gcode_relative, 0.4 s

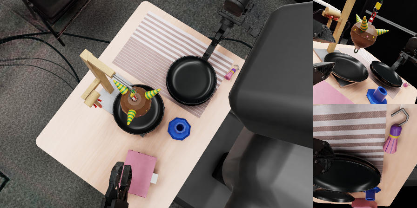R 223 -301 50, -1 79 -61, 0 61 79, 4. L 238 240 162, 40 -88 -24, -54 -1 -84, 39. Camera 162 154 1058, 12 -17 -98, -83 -56 0

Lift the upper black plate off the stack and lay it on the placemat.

T1 G91 G1 X-0.4 Y0.5 Z15.6 A0.0 B0.0 C0.0 S0.0
T2 G91 G1 X0.0 Y0.0 Z0.0 A0.0 B0.0 C0.0 S40.3
